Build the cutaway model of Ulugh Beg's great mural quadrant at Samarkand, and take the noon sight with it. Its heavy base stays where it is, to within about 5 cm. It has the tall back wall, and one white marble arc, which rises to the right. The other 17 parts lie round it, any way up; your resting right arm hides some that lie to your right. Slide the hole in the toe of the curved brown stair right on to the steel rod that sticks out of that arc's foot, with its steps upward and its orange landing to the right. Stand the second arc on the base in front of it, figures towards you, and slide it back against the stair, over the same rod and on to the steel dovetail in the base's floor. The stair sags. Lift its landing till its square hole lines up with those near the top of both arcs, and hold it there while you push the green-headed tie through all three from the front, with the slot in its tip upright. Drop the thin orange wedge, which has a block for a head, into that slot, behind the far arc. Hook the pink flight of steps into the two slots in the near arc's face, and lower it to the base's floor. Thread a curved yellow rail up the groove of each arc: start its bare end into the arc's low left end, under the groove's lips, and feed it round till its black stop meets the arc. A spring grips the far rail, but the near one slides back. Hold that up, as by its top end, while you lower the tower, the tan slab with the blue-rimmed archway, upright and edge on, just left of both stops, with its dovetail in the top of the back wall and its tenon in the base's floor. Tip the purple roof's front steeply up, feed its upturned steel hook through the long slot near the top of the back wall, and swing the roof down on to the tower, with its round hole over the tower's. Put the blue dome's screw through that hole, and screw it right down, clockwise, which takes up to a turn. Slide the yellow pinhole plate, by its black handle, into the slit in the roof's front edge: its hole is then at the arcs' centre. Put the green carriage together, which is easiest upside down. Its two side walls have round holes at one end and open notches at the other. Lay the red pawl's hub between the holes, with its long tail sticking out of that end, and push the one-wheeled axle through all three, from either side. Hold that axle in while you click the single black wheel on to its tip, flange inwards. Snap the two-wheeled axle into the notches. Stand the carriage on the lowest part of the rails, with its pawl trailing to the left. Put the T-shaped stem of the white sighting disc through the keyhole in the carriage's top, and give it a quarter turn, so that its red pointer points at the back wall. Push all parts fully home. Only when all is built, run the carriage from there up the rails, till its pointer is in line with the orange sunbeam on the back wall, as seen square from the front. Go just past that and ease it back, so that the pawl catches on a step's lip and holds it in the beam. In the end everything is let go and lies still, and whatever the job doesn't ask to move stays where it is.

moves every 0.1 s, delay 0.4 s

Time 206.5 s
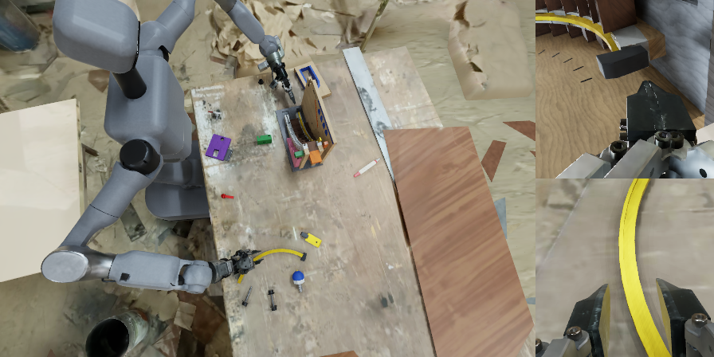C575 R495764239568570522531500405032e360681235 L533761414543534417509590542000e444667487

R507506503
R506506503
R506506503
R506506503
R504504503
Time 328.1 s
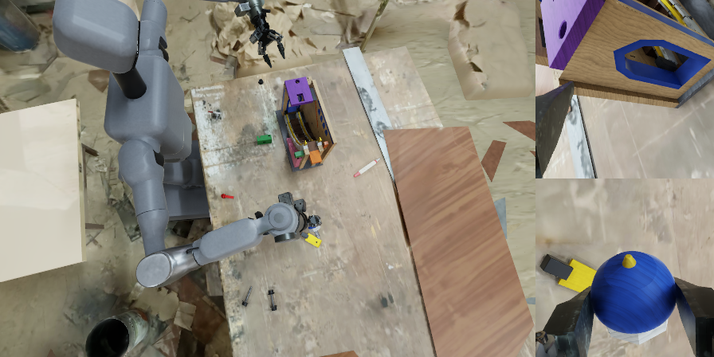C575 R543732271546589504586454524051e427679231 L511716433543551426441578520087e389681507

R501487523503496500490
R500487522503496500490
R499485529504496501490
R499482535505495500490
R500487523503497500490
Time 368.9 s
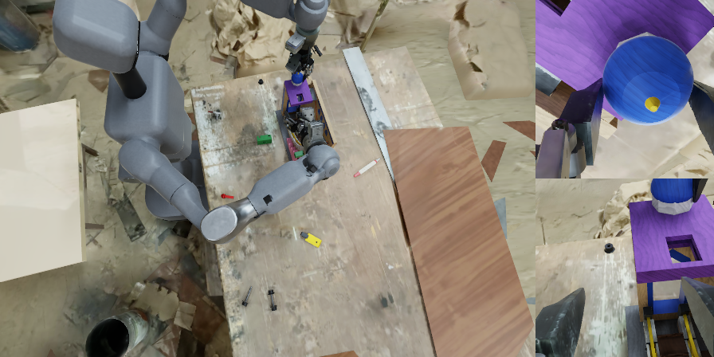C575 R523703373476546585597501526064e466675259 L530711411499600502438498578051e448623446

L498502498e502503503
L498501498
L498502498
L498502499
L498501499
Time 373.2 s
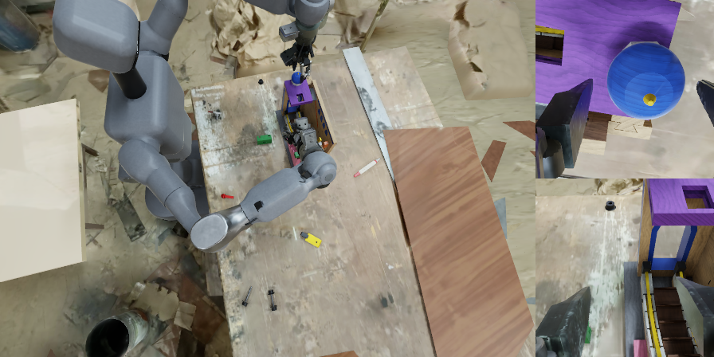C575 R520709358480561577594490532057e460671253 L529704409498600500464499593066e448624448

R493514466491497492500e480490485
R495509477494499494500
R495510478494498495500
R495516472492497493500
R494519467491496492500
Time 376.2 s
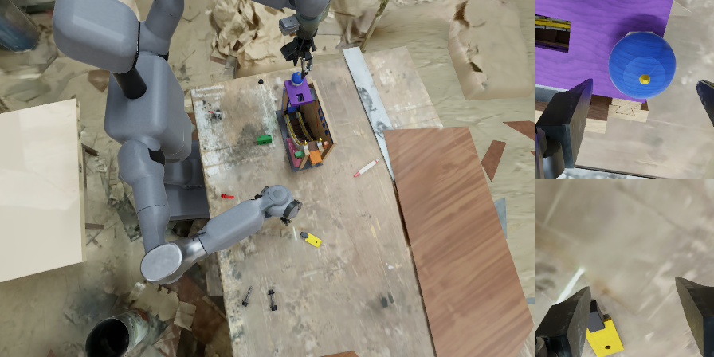C575 R528753274530595492557489582057e431671234 L529700410499600502463498593066e446620443

R504504487495498499500
R503504490497498499500
R502503491497499499500
R501502492497499499500
R501503492497499500500
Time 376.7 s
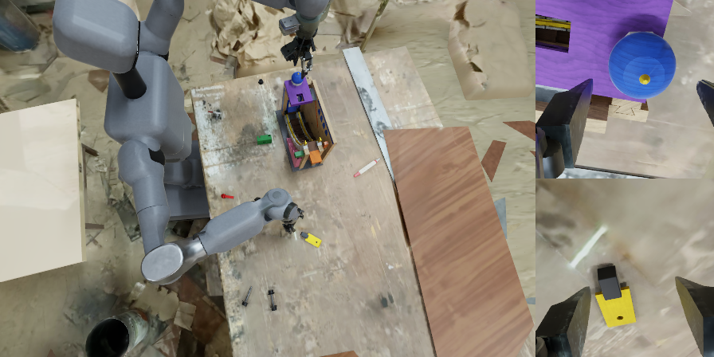C575 R531755266533593484553496585057e430671233 L529700410499600502463498593066e446620443

R501503493498499500500
R502503492498499499500
R502502495
R499502497
hold
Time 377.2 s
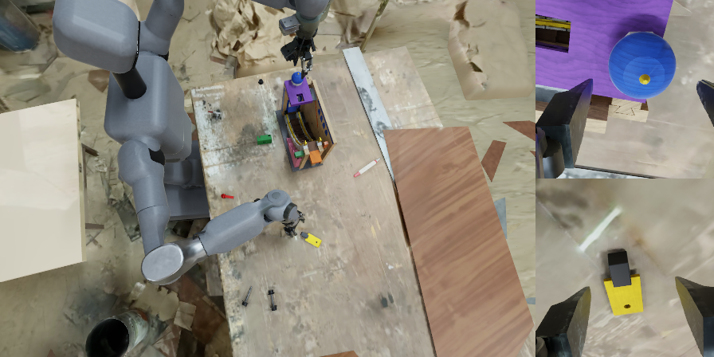C575 R532756262535591480551500586057e430672233 L529700410499600502463498593066e446620443

hold
hold
R505513495499500501485
R509522491499500501485
R506521492499500501489
R505518493
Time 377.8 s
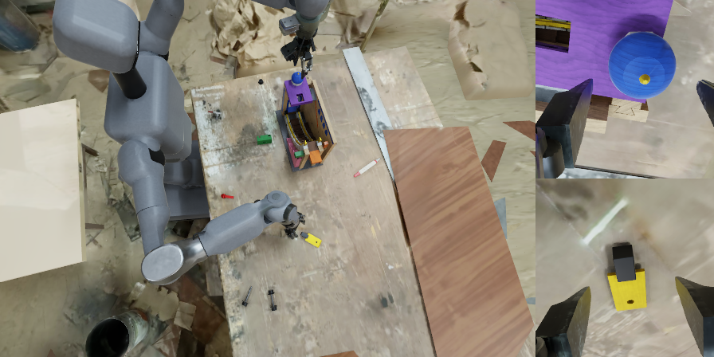C575 R533756261536591479550500587057e430672233 L529700410499600502463498593066e446620443

R506516496
R505515495
R503511497
R503509497
R503508498
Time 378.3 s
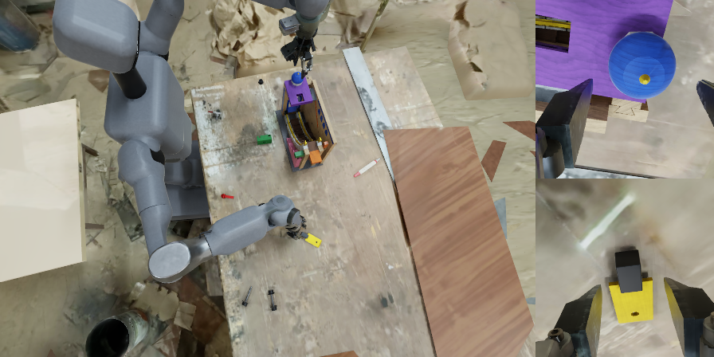C575 R536765258536591478550501587042e433672235 L529700410499600502463498593066e446620443

R503508498
R503508499
R503508499
R503507498
R501504499
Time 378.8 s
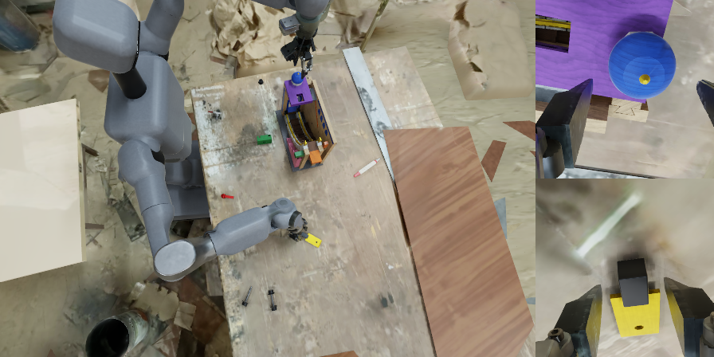C575 R538769257535591478550501587042e436673236 L529700410499600502463498593066e446620443

hold
hold
hold
R500501500500499501460
R500501500500499501460
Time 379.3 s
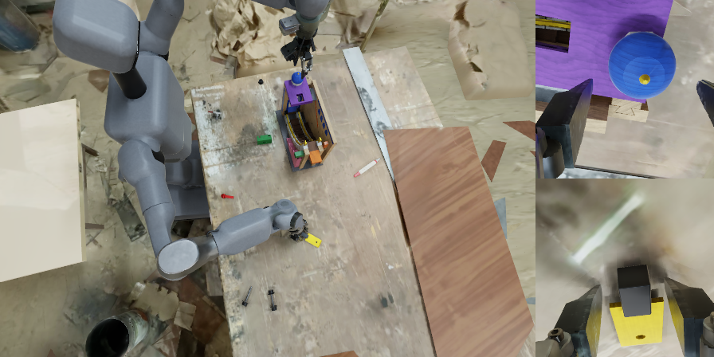C575 R539771256535591478550501587042e437673236 L529700410499600502463498593066e446620443

R501500500500500500469
R500500500500500500483
R500500500500500500483
R500500501500500500483
hold
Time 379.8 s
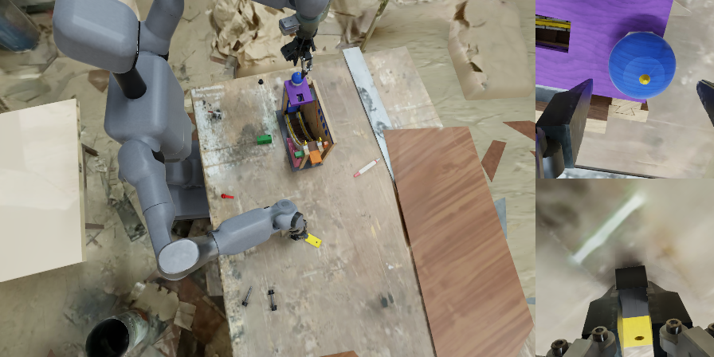C575 R539771256535591478549502587018e437673236 L529700410499600502463498593066e444619445

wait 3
R500490500 L491501500494500495514
R499479501 L482502500488501491514
R495474512500497500490 L477503502488501490511
R489476523500494501490 L478508497490502491500e469510554
R486481526501494501490 L481510496492502493500e478519550
R486482527500493501490 L484509493491503493500
R485483528500493501490 L486510494492503492500
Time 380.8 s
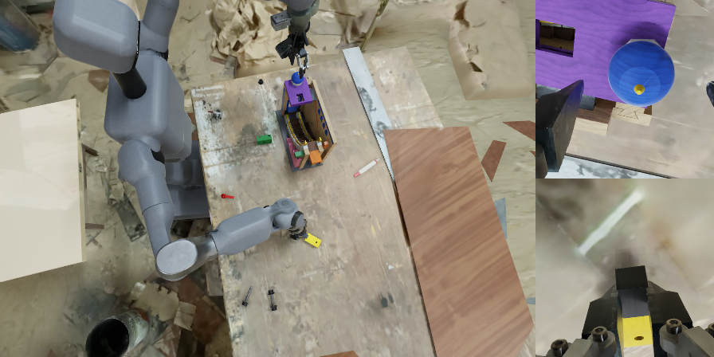C575 R538766258534591478548503587018e436672236 L525700410510599488464515592079e436619456

R485482532500492501490 L486509497492502491500
R491487520500495500490 L490506497495502494500e487521529
R491488521500495500490 L490506498495501494500e488525529
R487487525500494501490 L492508498492501492500
R485484533501492500490 L488512500491501492500
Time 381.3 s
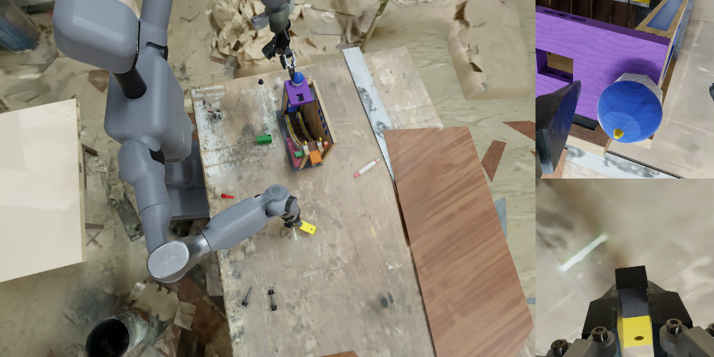C575 R529758271533593482538505593018e433670235 L519705410524594474469533590080e424626477

R492488522500494500490 L491508499495501495500
R491490522500494500490 L491509501495501495500
R489488527501494500490 L493509504493500492500
R486486534501492500490 L490513506492500491500
R492489521500495500490 L491510501495501495500
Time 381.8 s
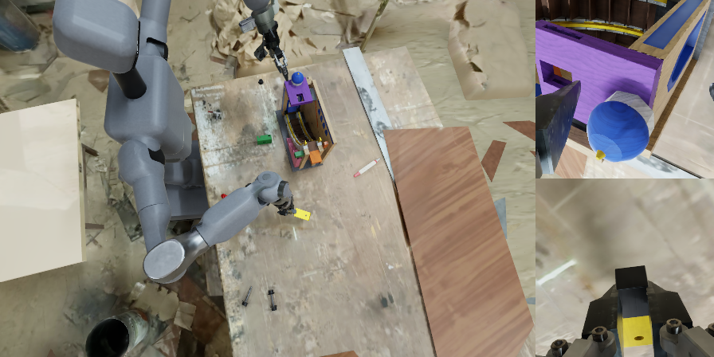C575 R524753282534593486528505596018e433669235 L515710410534587464475545586080e414639491

R491490522500495500490 L491511502495500495500
R489489527501495500490 L494512505493499492500
R487488535501493500490 L490517506491498493500
R492491522501495500490 L492512503494499496500
R492491523501495500490 L492513503494499495500
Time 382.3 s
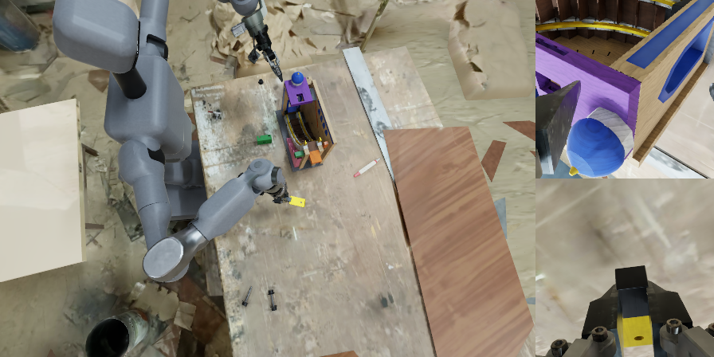C575 R518749294533594489519504598018e434667236 L512713413545578456482556581080e404652500

R489490528501495500490 L493516505493498493500
R487488535501494500490 L490524506491497494500
R492492522501496500490e507485508 L493515502494498496500
R494491522501496499490e508483509 L496508500
R491491527501496500490
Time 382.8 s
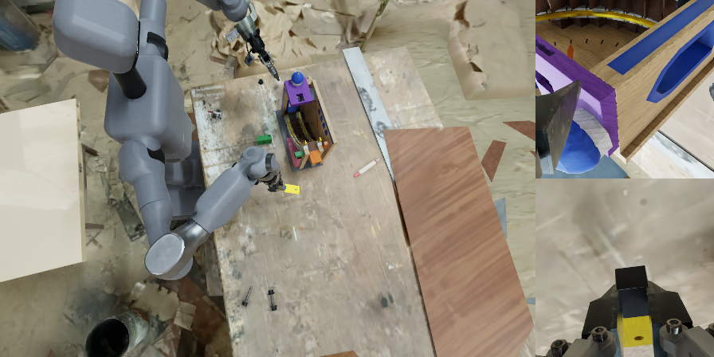C575 R512745308533594494510502599018e438664238 L509720416555565448487568572080e393667506

R488489535501494500490
R493492524500496500490
R494491524501497499490
R493489529501497499490
R491487536501495499490e514478520
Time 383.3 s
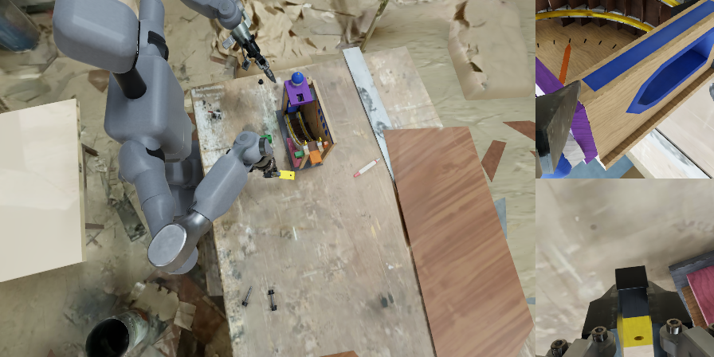C575 R507742321532595499503500600018e443657243 L507724416558561446489572568080e386676507

R496491524500496499490e509481516
R497490523500497498490
R495489529501497498490
R494486537501496498490
R496490524501497499490
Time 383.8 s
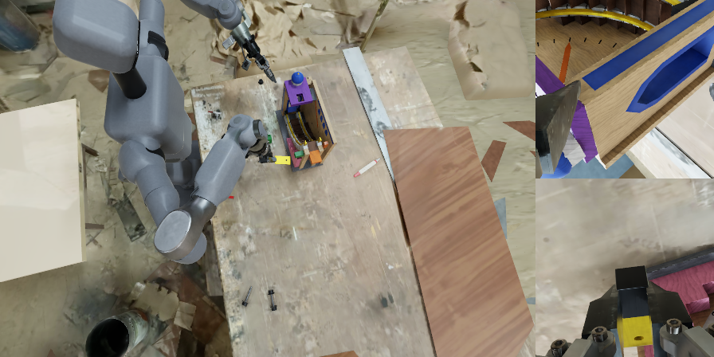C575 R503738334532595502497499600018e449650251 L507724417558561446489572568080e386676507

R498488524500497497490
R497486530501497497490e508478524
R496483536500496496490e509475530
R500488522500498497490
R498487523500497497490
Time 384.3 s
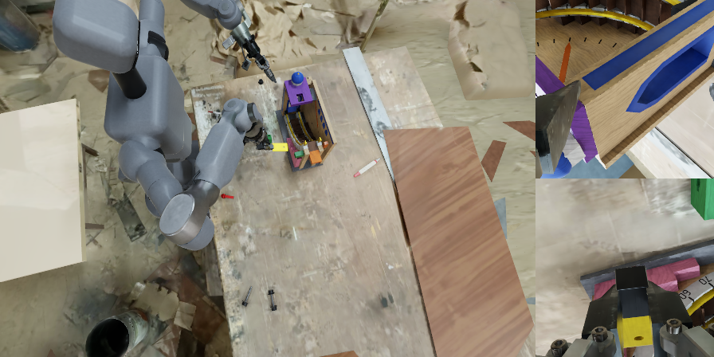C575 R500734346534594504494498600018e454643259 L507724417558561446489572568080e386676507

R497484529500497496490
R496481535500496494490
R498487523500497496490
R497486523500497496490e498482520
R496484526500497496490e497479524
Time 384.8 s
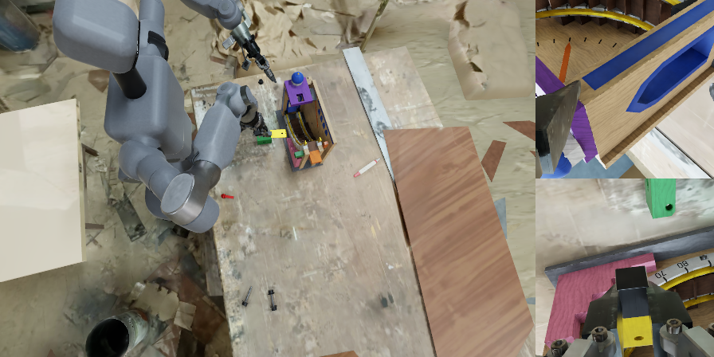C575 R498727360538592506488499599018e457635270 L507724417558561446489572568080e386676507

R495482528500497495490
R497485523501497496490
R501488520500497496490
R505490516500498497490
R505491514
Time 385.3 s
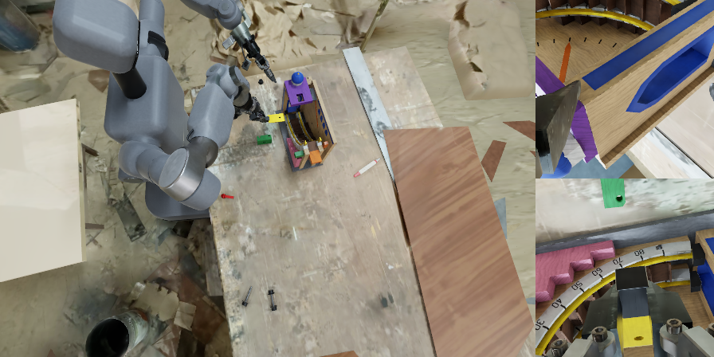C575 R495721373544589508483500599018e459628281 L507724417558561446489572568080e386676507

R505492510501499498490e496491509
R504494509e495491508
R504495506
R504495507500499498490
R504495508
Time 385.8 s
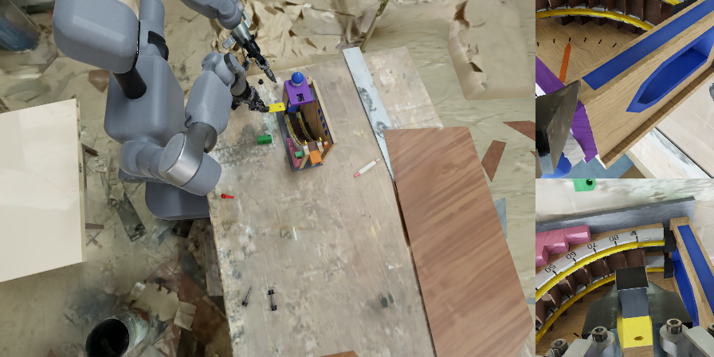C575 R496717380547588510480500598018e459625288 L507724417558561446489572568080e386676507

R503495508
R502496505
R501497502
R500498501
R500498501
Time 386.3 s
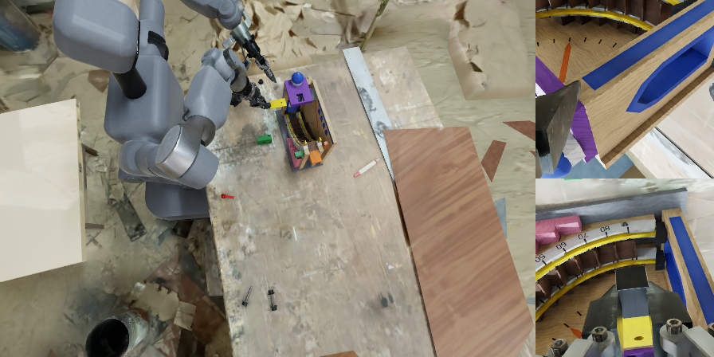C575 R498716383549587510479501598018e458623290 L507724417558561446489572568080e386676507

R500498501
R501498501
R501498502
R500498501
R500498501
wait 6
R503500501
R506501502
R508502502
R505503501
R502502500
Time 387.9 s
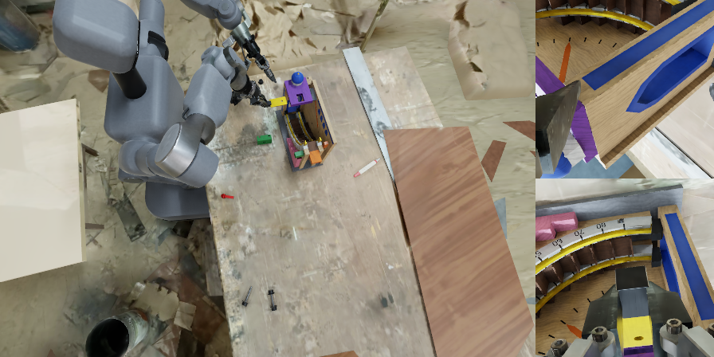C575 R498715384549586510479500598018e458623291 L507724417558561446489572568080e386676507

hold
hold
hold
R503501501
R506500501
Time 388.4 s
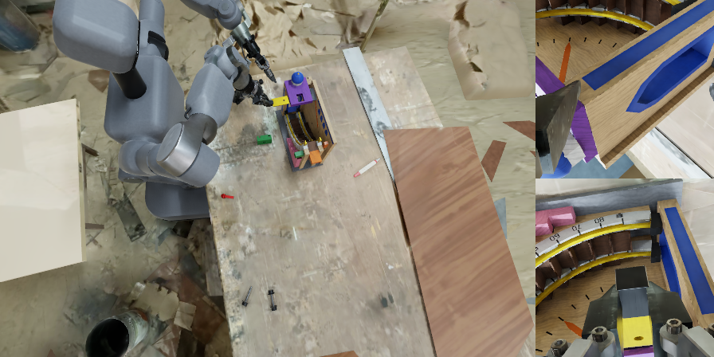C575 R500715384549586510479500598018e459623291 L507724417558561446489572568080e386676507

R507500501
R507501501
R507501502
R508500502
R508500502
R508500502
R507501502
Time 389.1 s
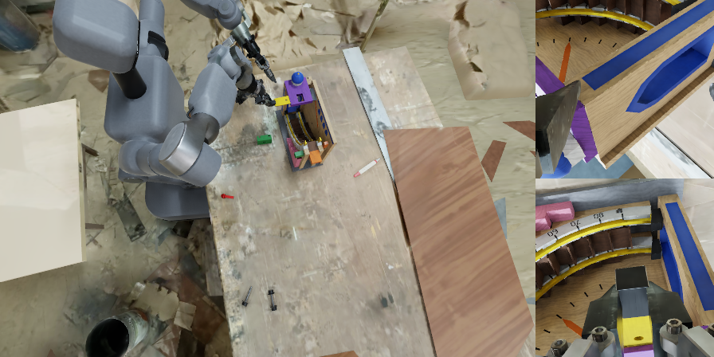C575 R503715385549586510479500598018e459624292 L507724417558561446489572568080e386676507

R507501502
R507500502
R507500502
R508500502
R508501502
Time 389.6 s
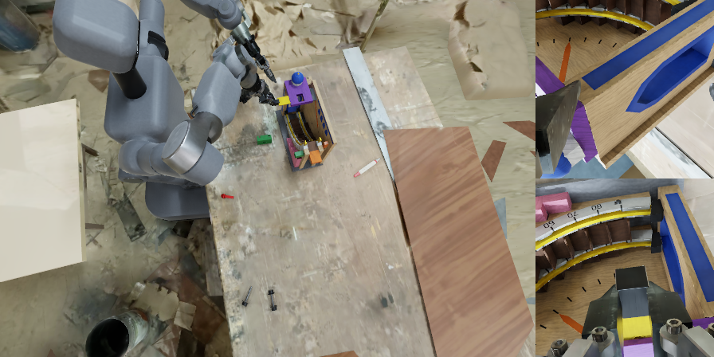C575 R507715386549586510479500598018e460624293 L507724417558561446489572568080e386676507

R507501502
R507500502
R507500503e506507500
R508501503e507507500
R507501503
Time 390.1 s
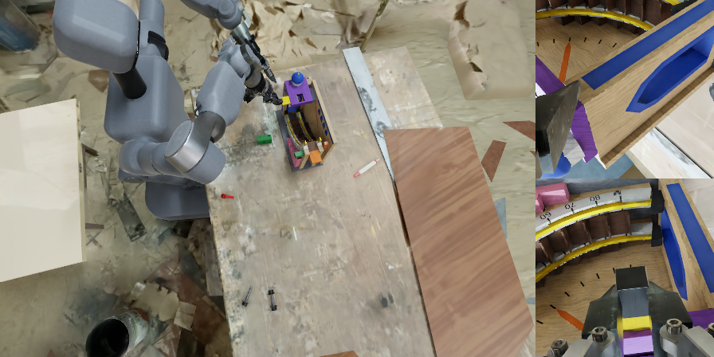C575 R510715386549586510479501598018e462625294 L507724417558561446489572568080e386676507

R507500503
R500500500
R500500500500500500490
hold
hold
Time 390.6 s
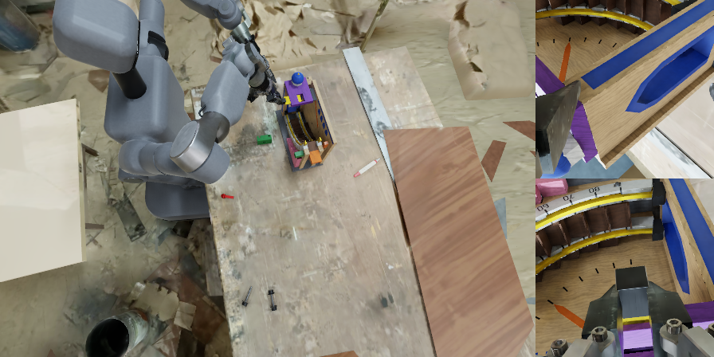C575 R513715387549587510479501598018e463627294 L507724417558561446489572568080e386676507

hold
hold
R502499501
R504499502501500500490
R507499502
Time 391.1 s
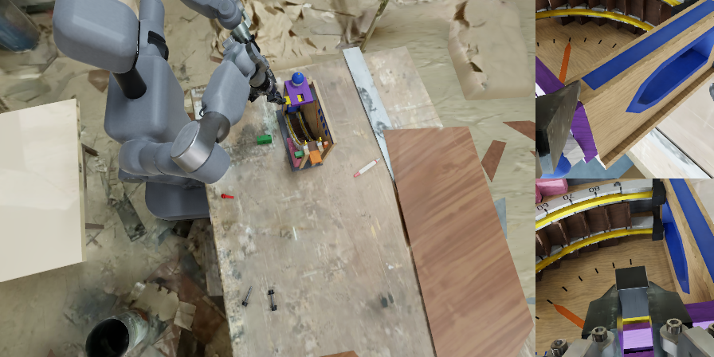C575 R513715387549587510479501598018e463627294 L507724417558561446489572568080e386676507

R508499503
R509499503
R509499503
R506499502
R503499502
R503499502
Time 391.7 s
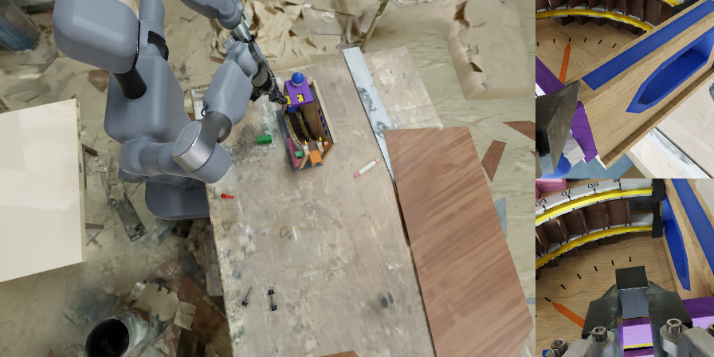C575 R516715388549587510479501598018e464628295 L507724417558561446489572568080e386676507

R500500500
hold
hold
hold
hold
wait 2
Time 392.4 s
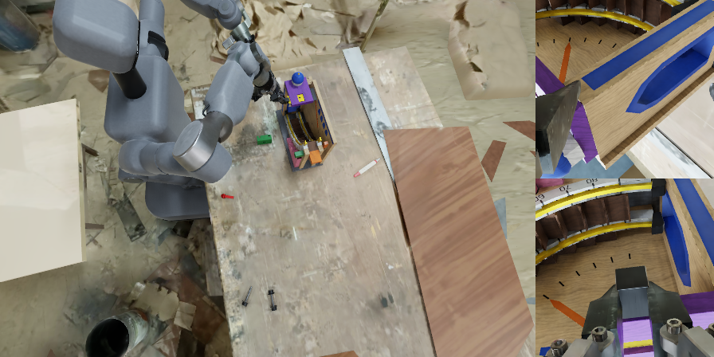C575 R516715388549587510479501598018e464628295 L507724417558561446489572568080e386676507

R499499500
R497498500
R497498500
R498498500
R499498500
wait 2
R501499500
R503498500499500499490
R505499500
R506499501
R505499501
R504499500
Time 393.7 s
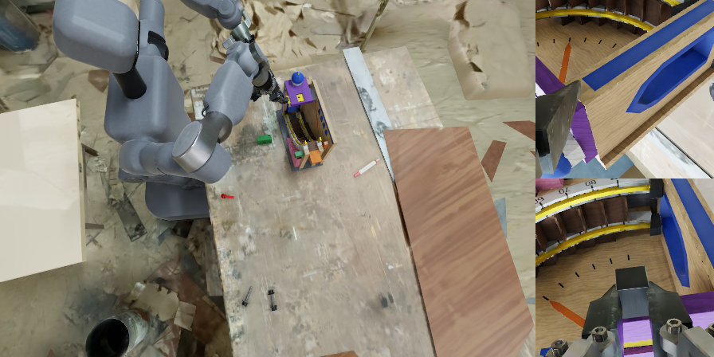C575 R516715388549587510479500598018e464628295 L507724417558561446489572568080e386676507

R504499500
R504499500
R503499500
R503499500
R503499500
R503499500
R503499500
R503499500501501499514
R503499500501501499514
R501500500500500500512
R498502500500499501505
R497502500
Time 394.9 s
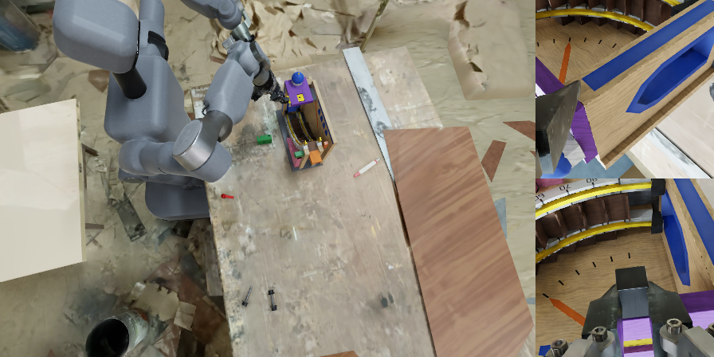C575 R517715388550586510479501598019e464628295 L507724417558561446489572568080e386676507

R497502500
R496503500
R497503500
R497503500
R497503500
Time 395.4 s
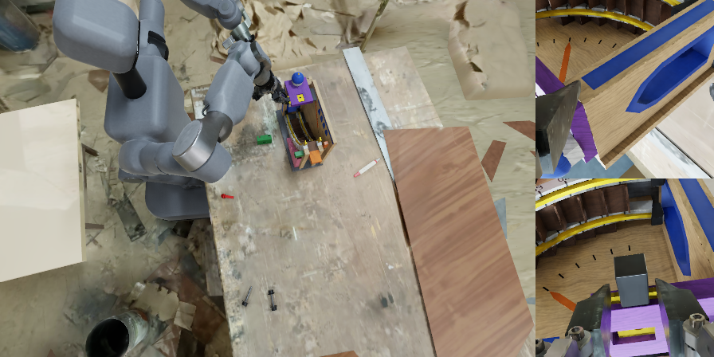C575 R518714388550586510479500598031e464628295 L507724417558561446489572568080e386676507

R497503500
R497503500
R497503500
R498502500
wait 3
R499501500500500500469
R500501500500500500469
R500500500500500500479
R500500500500500500483
